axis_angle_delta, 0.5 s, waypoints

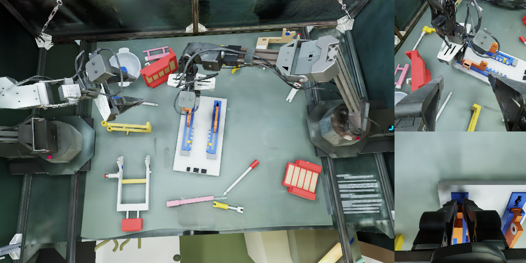R 137 24 32, -26 2 -97, -17 -98 2, 6. L 87 170 241, 28 -78 -56, -93 -35 2, 63. Camera -204 20 861, 26 -1 -97, -6 -100 -1

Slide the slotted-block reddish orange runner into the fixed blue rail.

right position: -0.1 0.1 0.9; rotation: 0.84 -0.25 -0.49 0.9
left position: 0.0 0.0 0.0; rotation: -0.76 0.58 0.30 0.1; gripper: 6.3
